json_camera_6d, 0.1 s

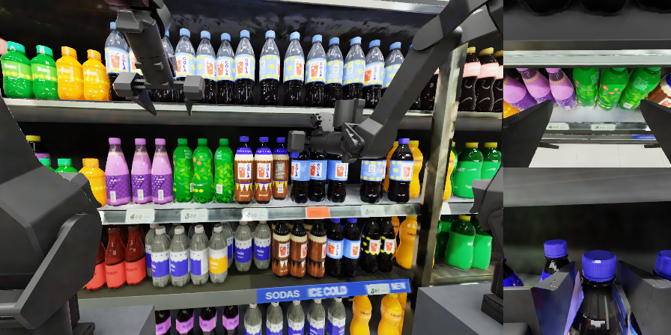R 175 -89 595, -32 -17 93, 95 -2 32, 41. L -211 -148 456, -8 55 83, 100 0 9, 86. Camera 194, 1 -99 -11
{"right": {"position": [0.175, -0.089, 0.595], "rotation": [0.034, -0.985, -0.171, 0.947, -0.023, 0.322], "gripper": 0.041}, "left": {"position": [-0.211, -0.148, 0.456], "rotation": [-0.047, -0.838, 0.544, 0.996, 0.003, 0.092], "gripper": 0.086}}

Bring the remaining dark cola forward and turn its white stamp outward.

{"right": {"position": [0.175, -0.088, 0.595], "rotation": [0.033, -0.985, -0.167, 0.983, 0.002, 0.185], "gripper": 0.040}, "left": {"position": [-0.211, -0.148, 0.456], "rotation": [-0.047, -0.839, 0.543, 0.996, 0.004, 0.091], "gripper": 0.086}}
